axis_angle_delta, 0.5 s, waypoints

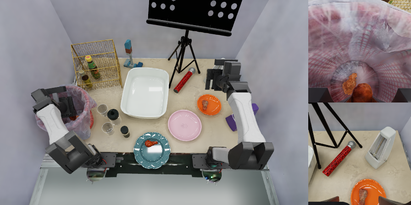R 341 -308 230, 75 1 -67, 0 -100 -1, 74. L 213 442 134, 54 2 -84, 16 -98 8, 35. Camera -169 -5 954, 49 1 -87, 1 -100 0

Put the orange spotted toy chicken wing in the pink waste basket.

right position: 0.0 0.0 0.0; rotation: -0.03 0.87 0.49 0.1
left position: 0.2 -1.1 -6.3; rotation: -0.67 0.74 0.07 3.3; gripper: 0.0
